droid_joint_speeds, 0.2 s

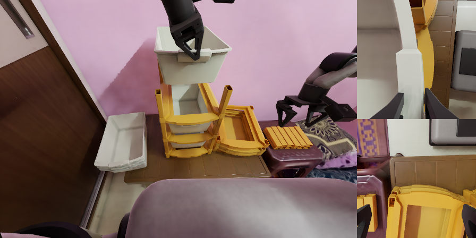R joints -68 74 -64 -85 10 -89 -99, 349 -337 393, -26 1 -97, 0 100 1, 89. L joints -89 51 -45 -123 42 67 -63, 428 14 596, 16 -39 -91, -99 -9 -13, 18. Torso joints 418. Base. Camera 64 59 721, 69 1 -72, 0 -100 -1

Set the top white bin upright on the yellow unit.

[0.00, 0.00, 0.00, 0.00, 0.00, 0.00, 0.00, 0.01, 0.03, -0.12, -0.01, 0.02, 0.03, 0.05, 0.13, 0.95, 0.000, 0.000, 0.000, 0.00]
